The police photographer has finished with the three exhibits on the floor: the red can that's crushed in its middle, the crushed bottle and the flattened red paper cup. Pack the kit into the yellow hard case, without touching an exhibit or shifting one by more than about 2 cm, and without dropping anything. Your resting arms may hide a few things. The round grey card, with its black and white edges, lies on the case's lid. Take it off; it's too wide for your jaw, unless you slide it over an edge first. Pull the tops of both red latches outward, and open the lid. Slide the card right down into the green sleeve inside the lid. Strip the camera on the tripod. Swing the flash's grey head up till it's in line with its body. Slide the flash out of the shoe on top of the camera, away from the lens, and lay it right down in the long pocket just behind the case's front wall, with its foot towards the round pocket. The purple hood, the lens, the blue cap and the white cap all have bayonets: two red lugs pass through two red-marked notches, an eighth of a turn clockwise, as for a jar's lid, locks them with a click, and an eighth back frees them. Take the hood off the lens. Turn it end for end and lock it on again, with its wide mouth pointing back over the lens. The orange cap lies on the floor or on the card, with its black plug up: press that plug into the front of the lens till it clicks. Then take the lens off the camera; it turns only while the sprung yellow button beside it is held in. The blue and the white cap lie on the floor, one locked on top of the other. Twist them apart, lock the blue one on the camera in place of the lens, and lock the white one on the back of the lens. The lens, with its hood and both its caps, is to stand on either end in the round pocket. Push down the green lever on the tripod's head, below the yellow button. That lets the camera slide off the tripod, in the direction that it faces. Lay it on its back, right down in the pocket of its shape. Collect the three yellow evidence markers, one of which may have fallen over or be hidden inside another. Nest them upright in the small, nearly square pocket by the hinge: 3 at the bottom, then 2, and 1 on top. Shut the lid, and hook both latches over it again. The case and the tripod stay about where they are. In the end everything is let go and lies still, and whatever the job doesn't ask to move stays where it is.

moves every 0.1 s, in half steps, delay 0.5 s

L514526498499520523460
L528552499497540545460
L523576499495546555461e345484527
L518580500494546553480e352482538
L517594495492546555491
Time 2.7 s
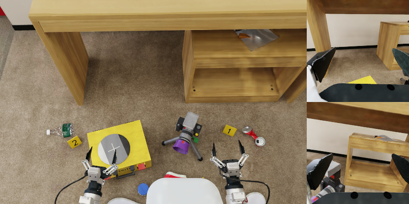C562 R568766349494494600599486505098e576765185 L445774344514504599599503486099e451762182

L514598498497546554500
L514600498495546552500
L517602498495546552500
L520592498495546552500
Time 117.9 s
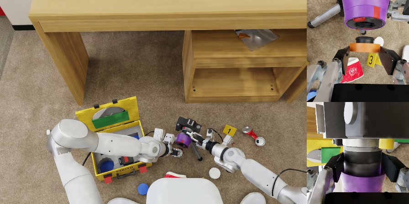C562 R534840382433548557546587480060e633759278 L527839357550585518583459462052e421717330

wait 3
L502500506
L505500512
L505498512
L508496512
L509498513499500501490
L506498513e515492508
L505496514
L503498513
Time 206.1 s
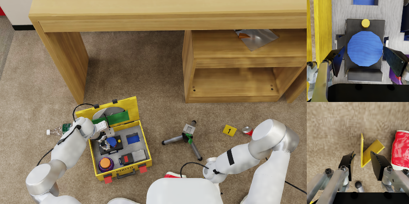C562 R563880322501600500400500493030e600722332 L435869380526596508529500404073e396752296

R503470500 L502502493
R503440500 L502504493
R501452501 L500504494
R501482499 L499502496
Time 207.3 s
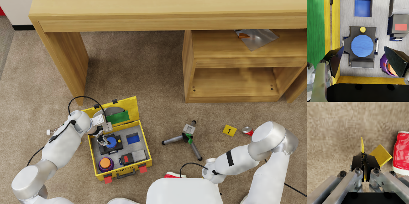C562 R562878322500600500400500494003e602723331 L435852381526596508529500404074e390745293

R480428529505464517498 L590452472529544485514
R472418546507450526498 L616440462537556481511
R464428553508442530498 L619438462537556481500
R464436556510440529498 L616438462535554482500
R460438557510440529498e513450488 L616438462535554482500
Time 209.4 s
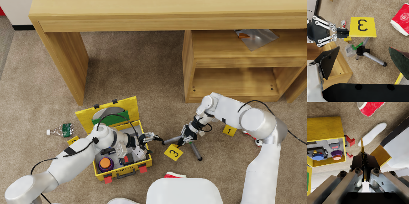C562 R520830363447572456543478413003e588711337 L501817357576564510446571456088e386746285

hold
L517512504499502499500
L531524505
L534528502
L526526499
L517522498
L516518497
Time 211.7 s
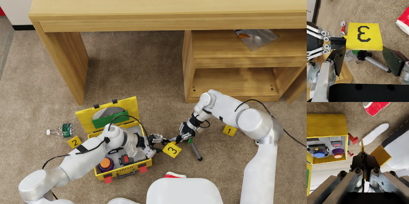C562 R521830363447572455543478413003e587713337 L512825359577563509446572456066e393752292

hold
hold
R497500500501500501520
R499500501501500501520
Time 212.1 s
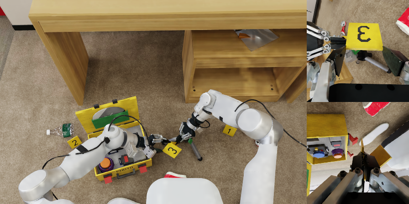C562 R521830363447572455543478413003e587713337 L512825359577563509447572455066e393752292

R501500501500500500517
R505502503500500497505
R504502502
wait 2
R535472525504502496540
R569442548507502493540
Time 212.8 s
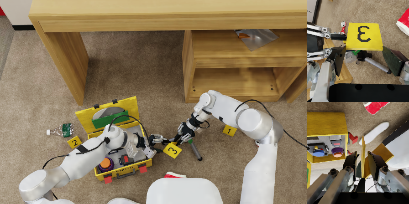C562 R520830363446572455543478413021e587713337 L512825359578563508447572455066e393752292

R601482557527506476540
R612540548543508462539
R614568517542500454528e521436484 L459522526507500523490
R615572513540492451515e505460490 L419544553514500546490
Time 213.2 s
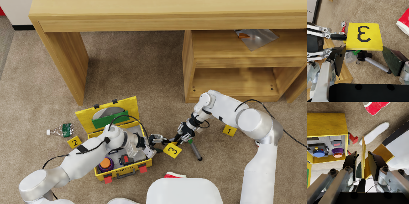C562 R521829363447572456544478413031e588710337 L512825359578563508447572455066e393752292

R608574517540486451500 L402548570516502558490
R608578517537480448500 L404550566513504558490
R605580514534472448500 L408550565512504556490
R605584514533468450500e466546516 L404552564512504556490
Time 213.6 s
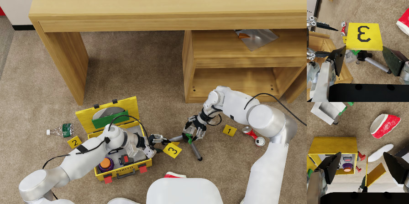C562 R544833375467592479537493407086e591699335 L509827360574567509442569456066e394751293

R601586512533464452500e473568518 L404554564511506557490
R594588510532462458500 L404554564506506558490
R591588513531458459500 L417556554504504550490
R591588516531454459500 L429560547503504543490
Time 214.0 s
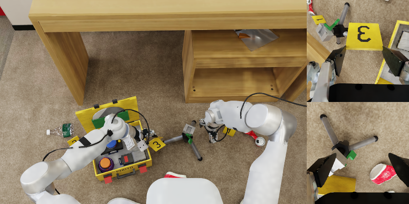C562 R567848383503600507549505413089e587697336 L488838374541590516418544464066e397748301

R586586522532450464500 L453576523501502526490
R584586522530448465500e461646483 L481586509501500510490
R555554508517472480500e470594487 L489560496e520532496
R519524497503490492500 L495526494e509518495
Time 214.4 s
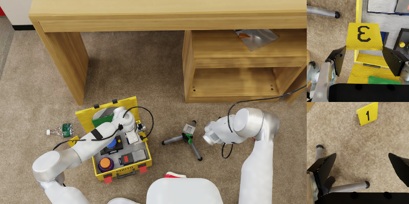C562 R586863389527589537573506432089e580712338 L470848387505598521405511470066e405749310

R497500508
hold
hold
hold
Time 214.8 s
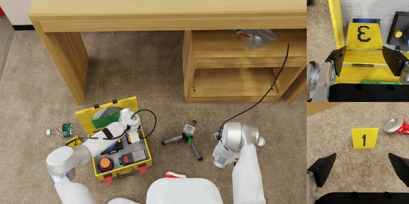C562 R601878393530573562590500457089e574732338 L464862390493597522404500471066e412752313

hold
hold
hold
L499506499504500502490
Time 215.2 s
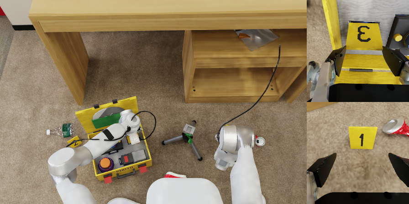C562 R601878394529572563591500458089e573735337 L464862390494597522404500471066e412754313

L497510497507500502490
L503512492
L499514493503502500490
L500514497
L499518493
L499518496
L501518499
L502514496
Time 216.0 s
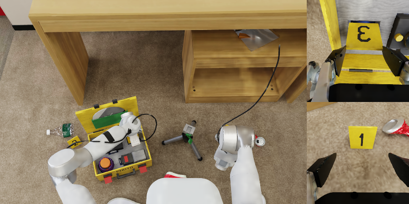C562 R601878394529572563591500458089e572735337 L464863391492596526404500471066e412755312

L500514497
L500516497
L500516497
L500516497
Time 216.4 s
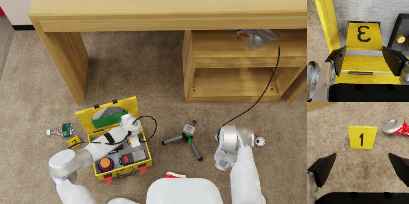C562 R601878394529572563591500458089e572735337 L464867390493596526404500471066e413756312

L500516497
L502516496
L500516497
L500518497
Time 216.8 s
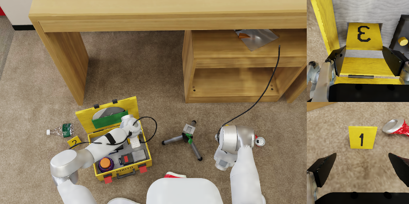C562 R601878394529572563591500458089e572735337 L464869390493596526404500471066e414757312

L499516496
L500516497
L501516499
L500512497
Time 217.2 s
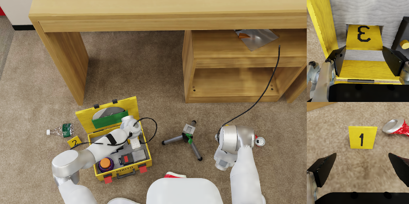C562 R601878394529572563591500458089e572735337 L464871390493596527404501471066e415758312

L499510496
L500510497
L502512496
L502512496
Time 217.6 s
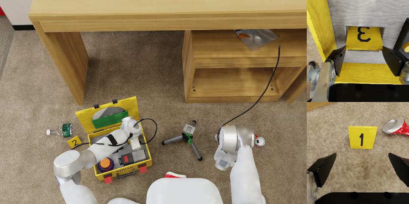C562 R601878394529572563591500458089e572735337 L464874390493596527404501471066e416759312

L500512497
L500500500
L500500500
hold
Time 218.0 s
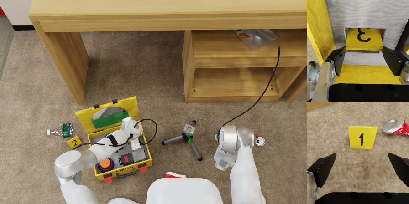C562 R601878394529572563591500458089e572735337 L464875390492596526404500471066e416759312

hold
hold
hold
L501500499500500500514
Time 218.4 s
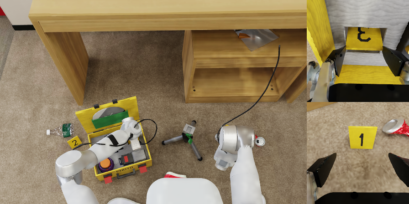C562 R601878394529572563591500458089e572735337 L464876391492596526404500471066e417759312

L500500500500500500511
L500500500500500500509
hold
hold
hold
